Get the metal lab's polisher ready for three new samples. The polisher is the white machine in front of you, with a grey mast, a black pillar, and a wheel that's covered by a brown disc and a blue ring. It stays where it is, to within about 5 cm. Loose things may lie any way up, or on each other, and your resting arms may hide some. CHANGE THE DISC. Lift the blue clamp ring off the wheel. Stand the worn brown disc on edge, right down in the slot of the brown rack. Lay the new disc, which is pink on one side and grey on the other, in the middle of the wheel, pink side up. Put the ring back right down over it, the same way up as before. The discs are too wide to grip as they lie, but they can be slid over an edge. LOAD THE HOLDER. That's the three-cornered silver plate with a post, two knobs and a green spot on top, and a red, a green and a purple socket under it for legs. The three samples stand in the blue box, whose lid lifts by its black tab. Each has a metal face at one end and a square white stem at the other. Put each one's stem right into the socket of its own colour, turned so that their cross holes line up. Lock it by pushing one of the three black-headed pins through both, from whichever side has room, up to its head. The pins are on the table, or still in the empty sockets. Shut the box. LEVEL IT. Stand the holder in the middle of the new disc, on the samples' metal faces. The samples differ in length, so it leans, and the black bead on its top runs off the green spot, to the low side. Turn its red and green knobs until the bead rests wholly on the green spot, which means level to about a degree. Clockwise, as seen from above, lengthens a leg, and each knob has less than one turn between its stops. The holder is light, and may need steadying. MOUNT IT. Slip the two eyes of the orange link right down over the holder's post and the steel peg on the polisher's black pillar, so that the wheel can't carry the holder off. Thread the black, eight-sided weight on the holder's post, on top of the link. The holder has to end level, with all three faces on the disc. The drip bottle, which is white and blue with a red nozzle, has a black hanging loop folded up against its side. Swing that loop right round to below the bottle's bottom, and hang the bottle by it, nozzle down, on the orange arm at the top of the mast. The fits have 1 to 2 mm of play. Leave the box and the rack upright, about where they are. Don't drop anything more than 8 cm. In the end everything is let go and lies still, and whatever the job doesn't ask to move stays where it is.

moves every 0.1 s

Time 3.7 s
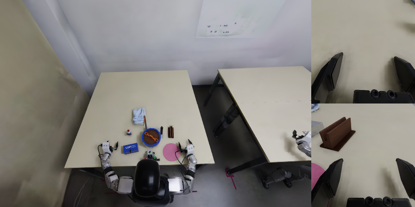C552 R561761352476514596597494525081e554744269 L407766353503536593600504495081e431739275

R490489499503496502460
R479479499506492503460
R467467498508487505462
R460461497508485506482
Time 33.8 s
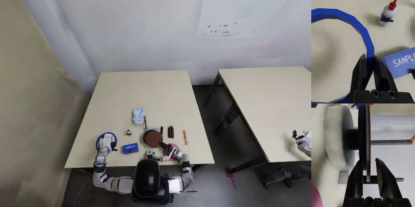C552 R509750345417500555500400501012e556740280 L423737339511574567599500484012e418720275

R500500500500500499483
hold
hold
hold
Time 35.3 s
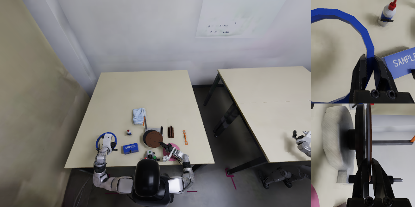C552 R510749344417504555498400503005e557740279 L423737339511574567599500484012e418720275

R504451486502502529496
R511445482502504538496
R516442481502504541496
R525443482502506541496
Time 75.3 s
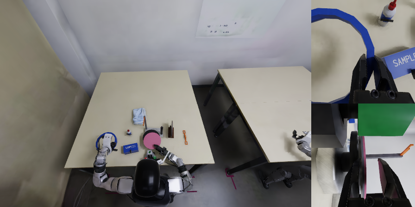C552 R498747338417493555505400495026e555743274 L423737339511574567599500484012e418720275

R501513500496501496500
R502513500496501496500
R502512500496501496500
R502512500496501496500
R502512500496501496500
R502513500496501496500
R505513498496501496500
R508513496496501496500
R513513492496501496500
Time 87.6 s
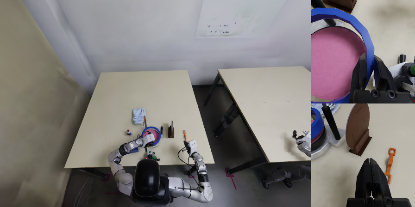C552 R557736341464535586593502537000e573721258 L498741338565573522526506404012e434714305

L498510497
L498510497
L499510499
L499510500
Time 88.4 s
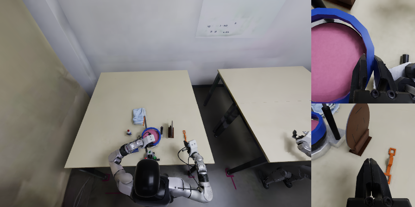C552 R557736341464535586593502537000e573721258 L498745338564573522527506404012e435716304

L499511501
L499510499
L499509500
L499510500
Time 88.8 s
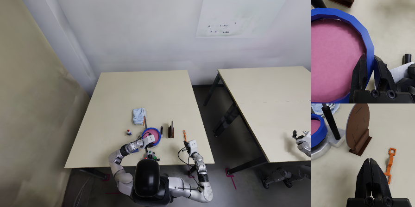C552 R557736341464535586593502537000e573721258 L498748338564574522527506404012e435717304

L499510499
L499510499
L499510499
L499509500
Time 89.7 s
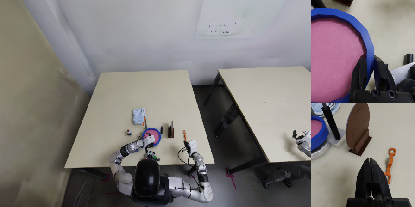C552 R557736341464536586593502537000e573721258 L499749338565573522526506404012e435718303

L500501500500500500540
L500501500500500500540
L500501499500500500534
L500501499499500500514
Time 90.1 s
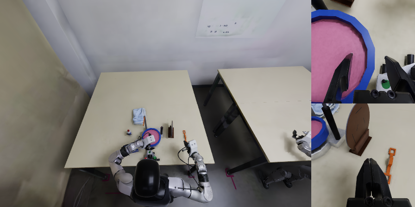C552 R557736341464536586593502537000e573721258 L499749339565573523527507404052e435718303

hold
L499502498
L499502499
L499502499
L499502499
L499502499
L495498498
L492494496
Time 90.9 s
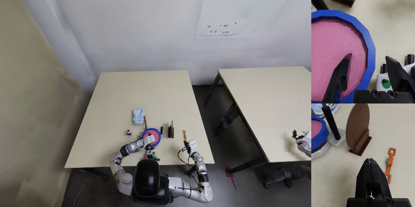C552 R557736341464536586593502537000e573721258 L498748339564573523527507404053e434718303

L487482499505498498500
L485472503510497496500
L482464514519493491500
L482460523525491487500
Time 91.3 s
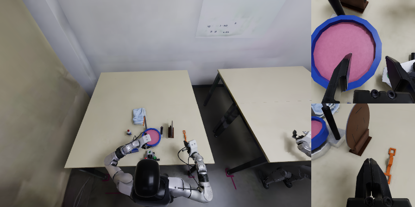C552 R557736341464536586593502537000e573721258 L492740341567565537533518407053e428716298

L475458528528491486500
L468455531530492487500
L456462525528497491500
L449469518526502495500
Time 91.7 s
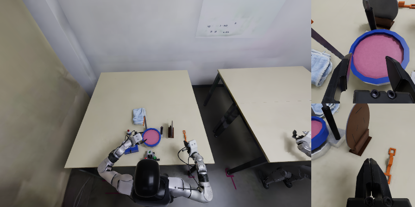C552 R557736341464536586593502537000e573721258 L479728350570541558545539419053e421716288

L443483506522508501500
L442494496518512505500
L444512483514513509500
L447524475511514510500
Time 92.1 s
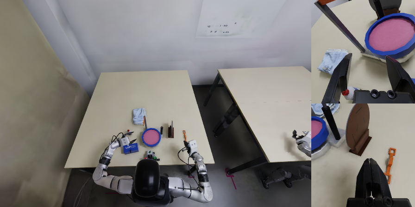C552 R557736341464536586593502537000e573721258 L460729348576534556532555423053e418716279

L456536466507512509500
L461541463505510507500
L471543461502507505500
L477538465502504503500
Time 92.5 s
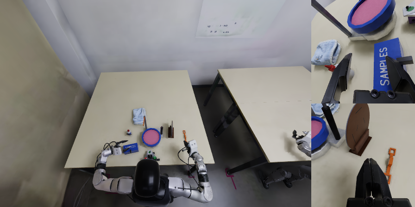C552 R557736341464536586593502537000e573721258 L448743335579536550521561423053e418721273

L484529472
L489522479500501501500e504513491
L493514486e503509494
L495510490
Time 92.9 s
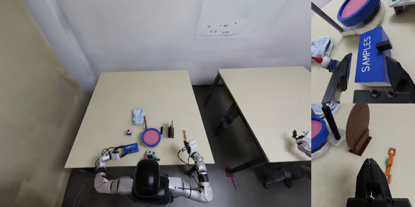C552 R557736341464536586593502537000e573721258 L445749330580535549520562424053e419725270

L495508491
L496510490497500500500
L497509492
L497506494
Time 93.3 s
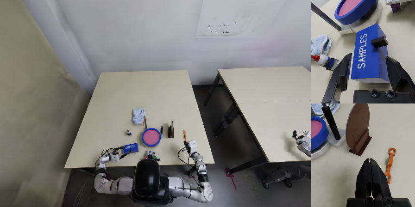C552 R557736341464536586593502537000e573721258 L444751328579536549519562424053e420726269

L498504495
L498503496
L499503496
L499503496
L499503496
L499503496
L499503496
L499503496
L499503496
L499503496
L499503496
L498503496
L498503496
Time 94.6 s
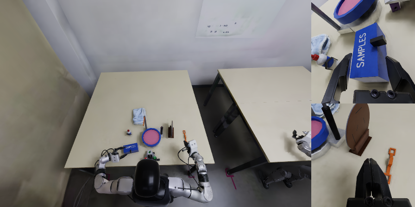C552 R557736341464536586593502537000e573721258 L444751328579536549519562424053e420726269

L499503497
L499503497
L499503497
L499503497
L499503497
L499503497
L499503497
L499503497
L499502498
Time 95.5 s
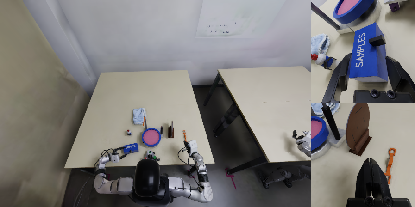C552 R557736341464536586593502537000e573721258 L444751327580536549519561423053e420726269

L499501498
L499501498
L507505502499499500500
L514509506499497499500
L519513509
L520513509
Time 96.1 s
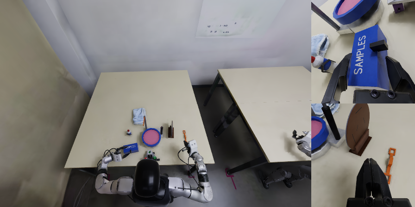C552 R557736341464536586593502537000e573721258 L449754330579535551522561424053e420727269

L514503507496499502500
L509493504493498502500
L503483504487495503500
L500477507482492501500
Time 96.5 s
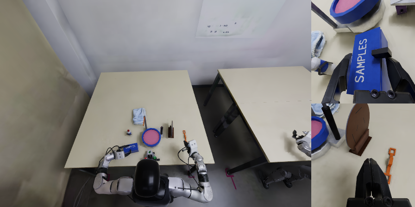C552 R557736341464536586593502537000e573721258 L451751332575544549522553419053e418723268

L498475510481488501500
L497478511482485499500
L495481513483484499500
L494481517483483498500
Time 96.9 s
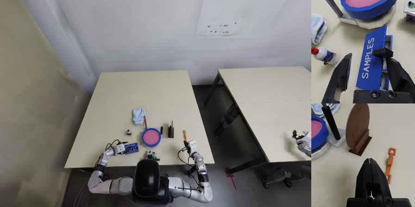C552 R557736341464536586593502537000e573721258 L449744336566555550536536414053e415712269

L492483521483483498500
L491487523482483497500
L488495524481484495500
L485501525480483493500
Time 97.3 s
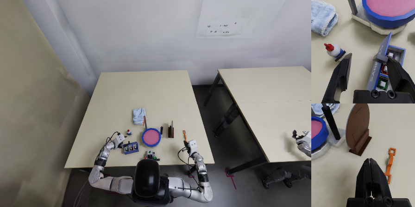C552 R557736341464536586593502537000e573721258 L447738345561561551551519416053e416709277

L484509524481484491500
L485513521485486491500
L485513517489488493500
L488509510493492497500
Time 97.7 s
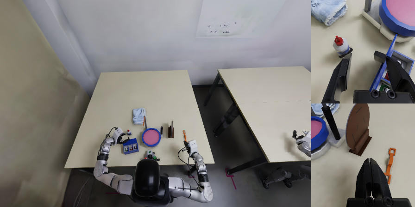C552 R557736341464536586593502537000e573721258 L444740353561562550564499423053e419712285

L491506508496495497500
L493506508497496496500
L494505509498496496500
L494504509498496496500
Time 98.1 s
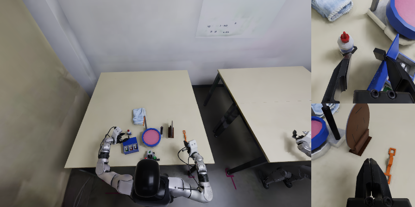C552 R557736341464536586593502537000e573721258 L443743355561561550568492427053e420714287

L495503508499496497500
L495503508499496496500
L496502506499497498500
L497501505499499496500
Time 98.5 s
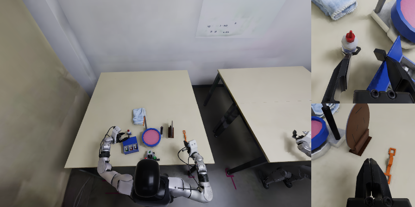C552 R557736341464536586593502537000e573721258 L441744357562559552570487430053e422715290

L498500504499500495500
L498500503500501496500
L498499502
L499498501
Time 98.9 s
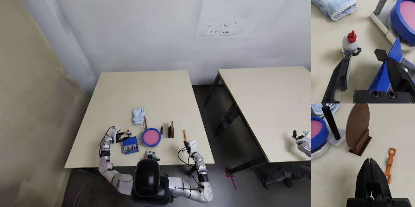C552 R557736341464536586593502537000e573721258 L441745358565556551569483430053e423716291

L500498501
L500498501
L500498501
L500498501
L500498501
L500498501
L500498501
hold
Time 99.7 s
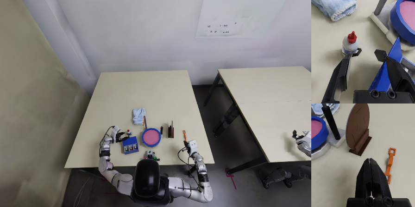C552 R557736341464536586593502537000e573721258 L441744358565556551569483430053e423716291

hold
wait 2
R493501497498496493540 L495489497
R486502493496491487540 L491478493
R473503489494485482540 L493481494
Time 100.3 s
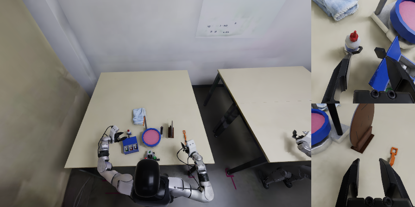C552 R554736340462541583590495544036e574718259 L438741357564558551570484430053e422714291

R464503488492482482521 L499488497
R451504487489478482507 L502496500
R443507485486476482500 L501497500
R438511481483475483500 L501497500
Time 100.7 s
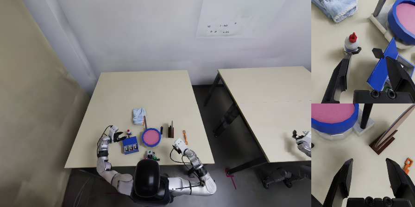C552 R539734337455556569574480564050e576709266 L438740357565557551569484430053e422713290

R440516476480476483500 L501497500
R448523472477477480500 L501497500
R457530467474477476500 L500498500
R468532468475478470500 L500498500
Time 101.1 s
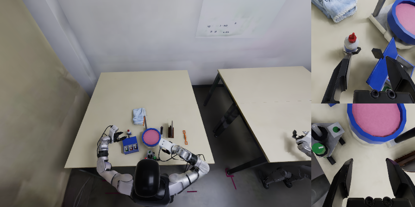C552 R515735330451577540539478590050e569704292 L439740357565557551569484430053e422713290

R475526472478479467500 L500498500
R475522477481480468500e445474552 L500498500
R473519479482480471500e441469539 L500498500
R471519483484483477500 L500498500
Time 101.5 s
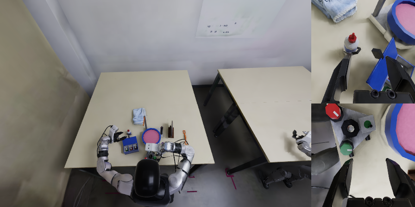C552 R503740321473596512504489599050e550696310 L439739357565557551569484430053e422713290

R470518486486485482500 L500498500
R477513495491491488500
R481509498495494493500
R489505501498498496500e484485500
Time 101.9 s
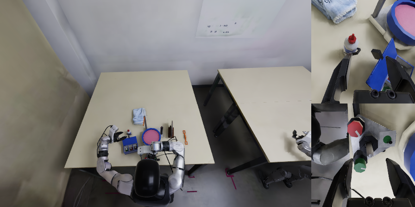C552 R495744318485599497491501600050e537693315 L439739357565556551569484429053e422713290

R492502502e490484498
R494502500498499499500
R493504498497499499500
R494502499
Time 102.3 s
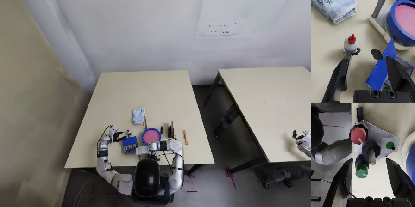C552 R492745316487599494489505599050e534690314 L439739357565556551569484429053e421713290

R496499503
R499498504e498493498
R499498504e498493498
R499499503
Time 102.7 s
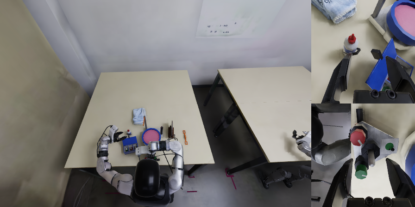C552 R492745317487599494488504599050e533689314 L439739356565556551569484429053e421713290

R499499502
R499498502
R499498502
R499498503
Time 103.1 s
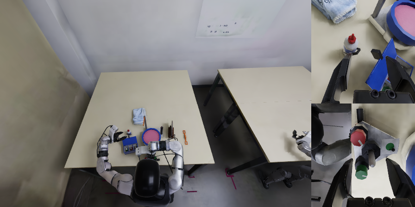C552 R492746316487599494488505599050e533689314 L439739356565556551569484429053e421713290

R499498503
R499498503
R499498503
R499498503
R499498503
R499498503
R499498503
R499498503
R499498503
R499498503
R499498503
R499498503
R499498503
R499498503
R499498503
R499498503
R500503504
R501508504503500501500
R501512505503500501500
R500513504503500500500
R499508504503500499500e497497500
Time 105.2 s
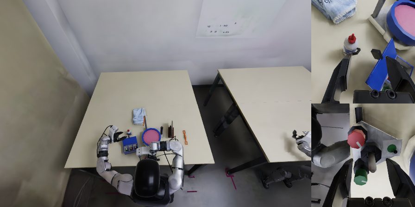C552 R492750317486599495489504599050e534692315 L439739356565556551569484430053e421713290

R498508504503500499500e496496500
R498508502
R498510502
R498506502
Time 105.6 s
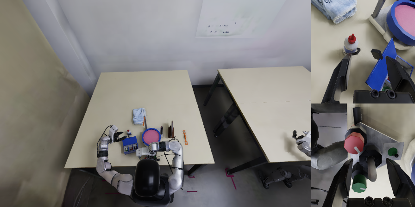C552 R492753317486599495489503599050e533692315 L439739356565556551569484430053e421713290

R498505503
R498506503
R498508503
R498506504
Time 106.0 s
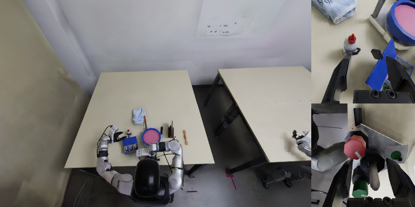C552 R492755316486599494489504599050e533694315 L439739356565556551569484430053e421713290

R498502505
R499500505
R499499504
R499499504
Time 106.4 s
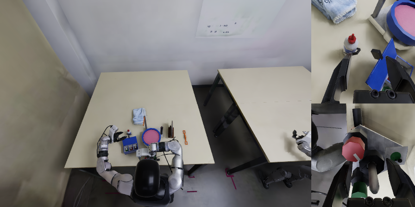C552 R492756316486599495489504599050e533695315 L439739356565556551569484430053e421713290

R499499504
R499499504
R499499504
R499499504
R499499504
R499499504
R499499504
R499499503
R499499504
R499499504
R499499503
R499499504
R499499504
R499499503
R499499504
R499499503
R499499503
R499499503
R499499503
R499499503
R499499503
R499499503502499500460
R499499503502499500460
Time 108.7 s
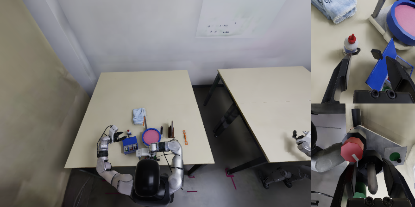C552 R491756317486599496489503599036e533695315 L439739356565556551569484430053e421713290

R500499503502500500464
R500499503501500500467
R500499502501500500467
R499499502501500500467
R499499502
R499499502
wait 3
R500498501
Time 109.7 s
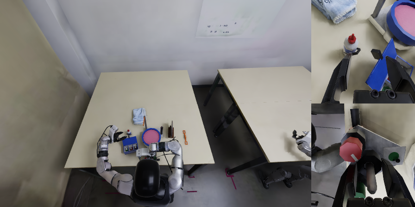C552 R491756317486599496489502599035e533695315 L439739356565556551569484430053e421713290

R500493501
R500488501
R501479500
R500473499
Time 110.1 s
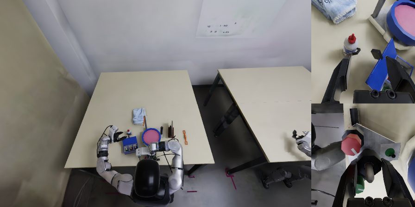C552 R492753318487599498489501599035e533692315 L439739356565556551569484430053e421713290

R500469499
R500469498
R500470498
R500471498e500475490
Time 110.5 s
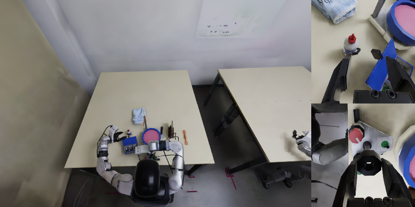C552 R492741318487599498488500599035e533684312 L439739356565556551569484430053e421713290

R500481499e500482492
R501492499
R501501498
hold
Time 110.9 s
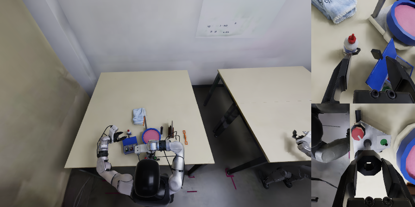C552 R492737318487599498488501599035e533680311 L439739356565556551569484430053e421713290

hold
hold
hold
R511499507500505498490
R522498513502509497490
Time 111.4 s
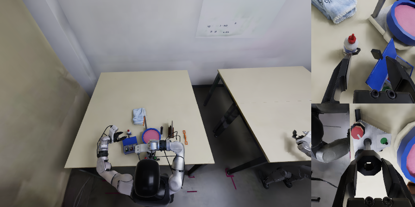C552 R493737319487599497492502600035e534680310 L439739356565556551569484430053e421713290

R536500521503515495490
R544502525504518495490
R554508527503523495490
R560511528502526495490
